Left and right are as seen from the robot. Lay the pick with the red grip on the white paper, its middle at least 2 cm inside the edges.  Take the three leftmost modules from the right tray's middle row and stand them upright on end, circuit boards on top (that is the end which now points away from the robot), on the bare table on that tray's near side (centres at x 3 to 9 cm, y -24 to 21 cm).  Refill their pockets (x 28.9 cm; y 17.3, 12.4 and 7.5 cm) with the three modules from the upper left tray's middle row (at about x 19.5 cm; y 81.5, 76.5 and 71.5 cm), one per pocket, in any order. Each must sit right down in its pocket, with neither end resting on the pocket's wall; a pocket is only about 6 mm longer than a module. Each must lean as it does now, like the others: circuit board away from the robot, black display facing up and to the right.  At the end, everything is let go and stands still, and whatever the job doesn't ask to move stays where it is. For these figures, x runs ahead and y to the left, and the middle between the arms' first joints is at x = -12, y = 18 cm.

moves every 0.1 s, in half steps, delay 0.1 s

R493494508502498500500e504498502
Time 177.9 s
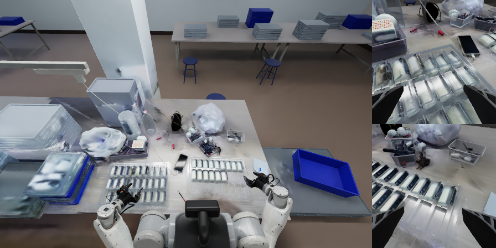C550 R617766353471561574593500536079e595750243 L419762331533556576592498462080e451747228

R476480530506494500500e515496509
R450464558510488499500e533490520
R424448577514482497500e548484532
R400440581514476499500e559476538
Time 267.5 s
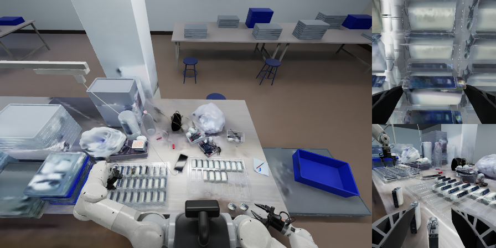C550 R612772301422516561562503578050e624703225 L371789345500600500503500400080e401675289

L500500502500498500481
L500500500500500500488
L500500500500500500488
L500500500500500500488
L500488500
L500476500
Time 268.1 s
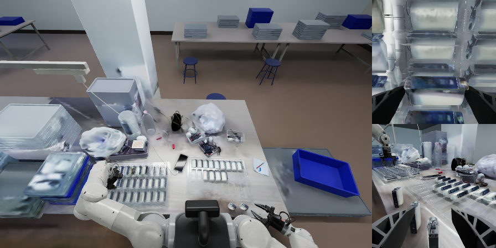C550 R612772301422516561562503578050e624703225 L371789345500600500503500400074e401675289

L500470500
L500470502
L502470502
L502470502
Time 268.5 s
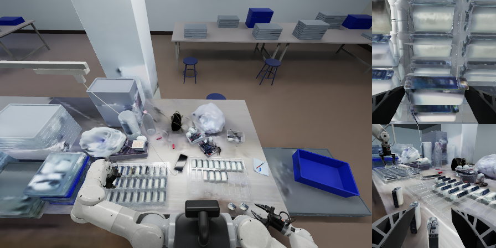C550 R612772301422516561562503578050e624703225 L371783345500600500503500400074e400673286

L502470502
L500470502
L500478502
L500490502
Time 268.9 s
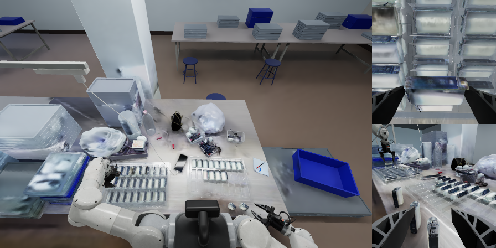C550 R612772301422516561562503578050e624703225 L371777345500600500503500400074e400671283

hold
hold
hold
L515496509e502496504
L550486536504500498490e505486508
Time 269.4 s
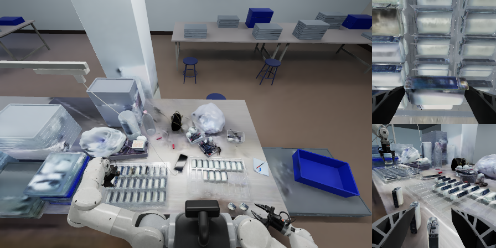C550 R612772301422516561562503578050e624703225 L371776345500600500504500400074e400670283

L601468570510502495490e511474515
L648452587515502491490e517462519
L683440581513504489490e522454522
L704434559509506491490e528448524
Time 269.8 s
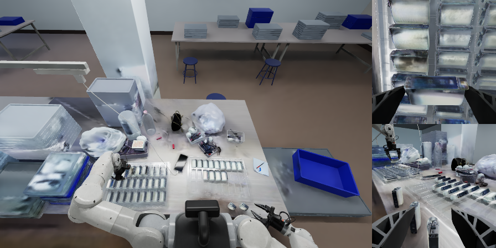C550 R612772301422516561562503578050e624703225 L394770358504600506505506400074e403665286

L713434527504506494490e532446522
L705440487498508498490e535446519
L682450453494510504490e535448515
L647460433491510507490e535452511
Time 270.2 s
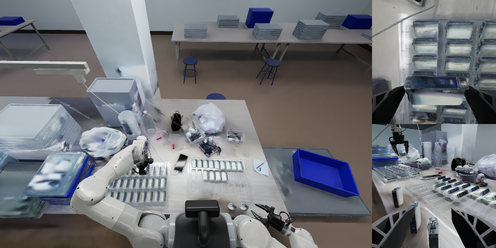C550 R612772301422516561562503578050e624703225 L434758360507600507504507400074e409654290

L612470424491510509490e531460508
L573480433491508509490e524470506
L541488457495506508490e516482503
L517494485e506492502
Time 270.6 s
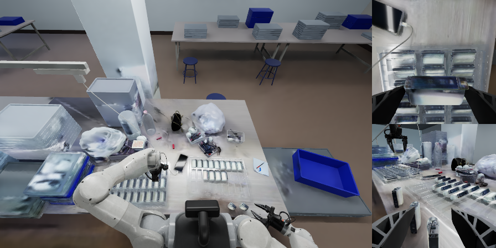C550 R612772301422516561562503578050e624703225 L454753347501600500499500400074e414647292

L506498498
hold
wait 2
L501500508e504498506
L500502524502498504490e518494523
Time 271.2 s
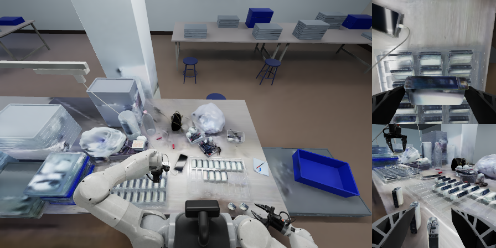C550 R612772301422516561562503578050e624703225 L456752345499600500498500400074e416646293

L503506548503494510490e539490547
L511512569503494514490e559492570
L532520585503496514490e580500588
L561532593505498512490e597512599
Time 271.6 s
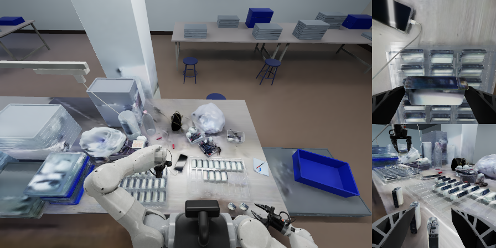C550 R612772301422516561562503578050e624703225 L457754356492600502501502400074e425645303

L598548589505502510490e611530602
L635564572504506504490e619552599
L671578549502508498490e624568587
L691584522499508492490e625580573
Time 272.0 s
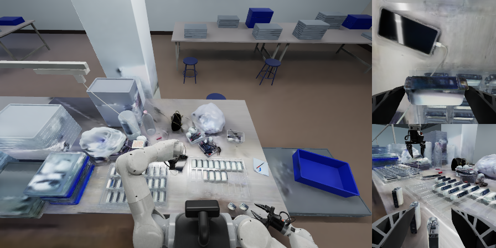C550 R612772301422516561562503578050e624703225 L479764372487599506500506400074e447652321

L699586492495508488490e618586553
L689578470493506485490e606584536
L668564454491504485490e589574520
L628546455493502487490e568558509
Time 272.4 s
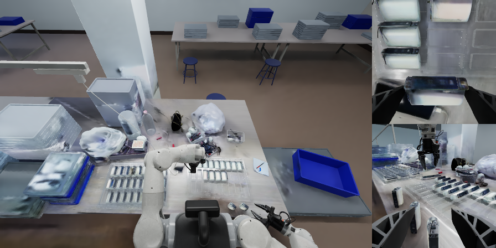C550 R612772301422516561562503578050e624703225 L518780370495600503496503400074e469667332

L578528470495500492490e540534503
L531512490e516516501
L506502500
hold
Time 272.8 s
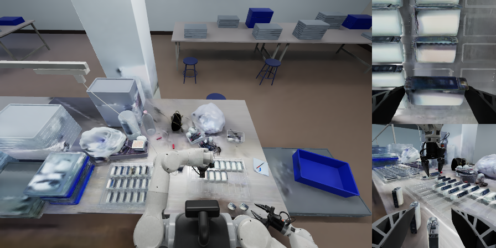C550 R612772301422516561562503578050e624703225 L532785365500600500496500400074e477674333

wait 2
L502510500
L500520500
L500524500e524500496
L500522500e531494494
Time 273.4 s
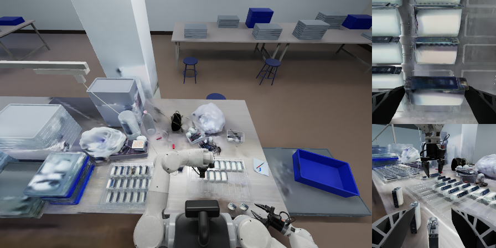C550 R612772301422516561562503578050e624703225 L532786365500600500496500400074e477675333

L493516508
L495514508
L500516502
L500512500e518498495
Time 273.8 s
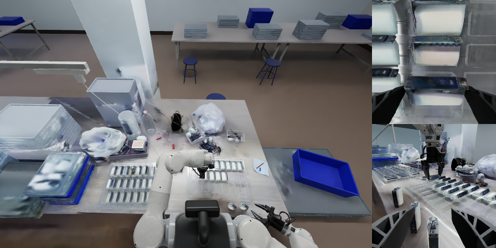C550 R612772301422516561562503578050e624703225 L532790365500600500496500400074e481675332

L498512502e518496495
L495510508
L498510504
L500510500
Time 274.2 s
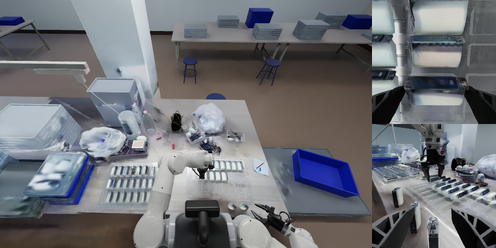C550 R612772301422516561562503578050e624703225 L532792365500600500496500400074e484675332

L500510500
L500510502
L500508502
L498506502e512498497
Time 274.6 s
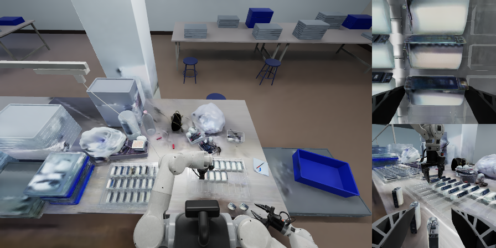C550 R612772301422516561562503578050e624703225 L532794365500600500496500400074e484677332

L498508502e512498497
L498506506
L498508504
L498508502
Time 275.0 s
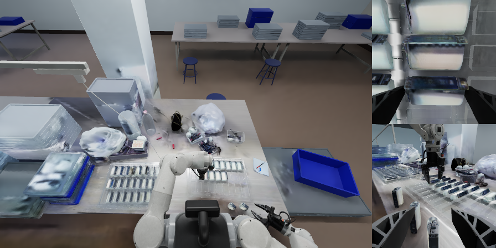C550 R612772301422516561562503578050e624703225 L532795365500600500496500400074e486677331

L498508502
L498508502
L498510502
L498508502
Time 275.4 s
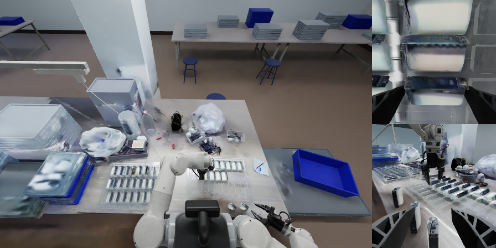C550 R612772301422516561562503578050e624703225 L532797365500600500496500400074e486678332

L498504502
L498502502
L498502502
L498502502
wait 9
L498502502500500500514
L498502502500500500508
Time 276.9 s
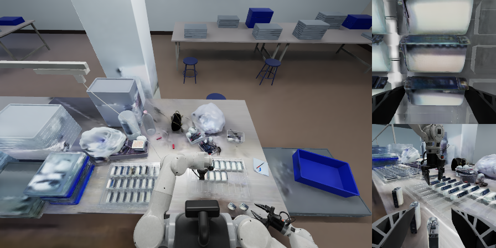C550 R612772301422516561562503578050e624703225 L532797365500600500496500400074e486678332

L498500502500500500505
hold
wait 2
L502488500
L502476500
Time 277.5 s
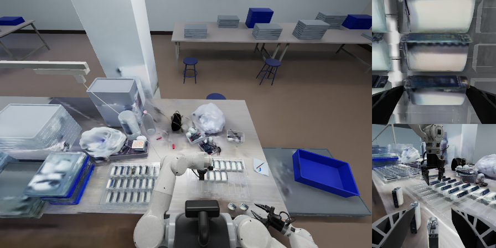C550 R612772301422516561562503578050e624703225 L532797365500600500496500400080e486678332

L500468500
L500466500
L502468500
L502468500
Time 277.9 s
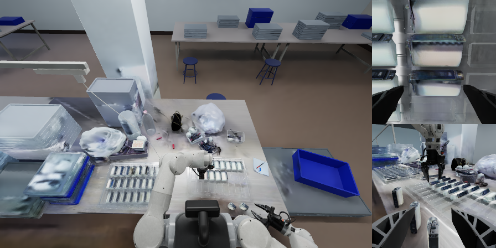C550 R612772301422516561562503578050e624703225 L532792365500600500496500400080e485674331

L502468498
L500468500
L502476498
L502488500
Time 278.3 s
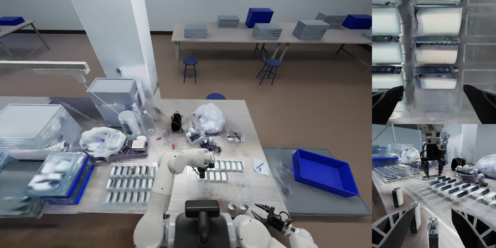C550 R612772301422516561562503578050e624703225 L532786365500600500496500400080e484670330

L502496498
hold
hold
L488494503502500502500e494494500
L453482517504500506500e476480500
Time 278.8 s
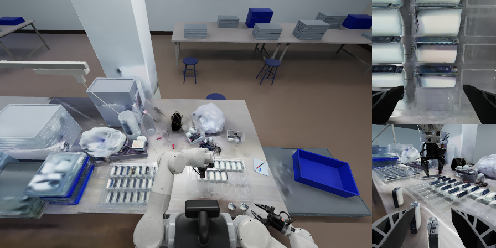C550 R612772301422516561562503578050e624703225 L531785365500600500496500400080e483668330

L405466535503498508500e450464498
L361450542505494512500e424446494
L329434538505492514500e403434483
L316424519503490512500e388428470
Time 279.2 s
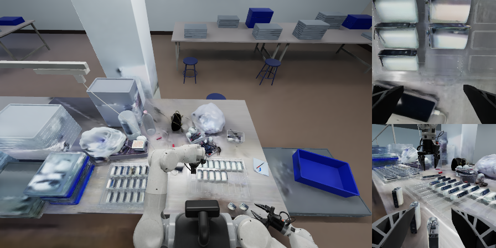C550 R612772301422516561562503578050e624703225 L510777371493600503497503400080e472660329

L316420497501490508500e375428453
L328424469500492504500e370434436
L349432447498494500500e371446420
L379442427496496496500e376462411
